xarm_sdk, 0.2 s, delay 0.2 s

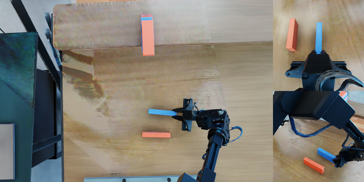R 319 -96 20, 4 67 -74, 100 -7 -1, 14. Camera 352 1 845, 5 4 -100, 0 -100 -4
arm.set_servo_cartesian([319.5, -96.3, 20.1, -179.2, -41.9, 85.6])
arm.set_gripper_position(217)

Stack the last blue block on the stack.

arm.set_servo_cartesian([320.1, -95.8, 27.8, -181.5, -40.1, 85.2])
arm.set_gripper_position(0)
